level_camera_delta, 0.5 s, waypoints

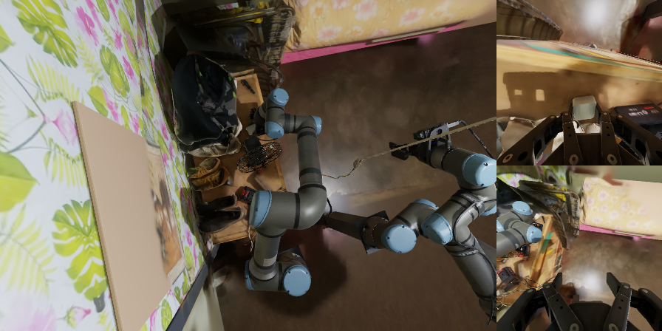R 538 989 191, -17 88 45, 94 0 35, 88. L 23 1400 327, -31 92 -22, 42 -8 -91, 44. Camera 1419, 0 99 10, 100 0 0

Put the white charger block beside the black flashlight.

L504485512500508500459
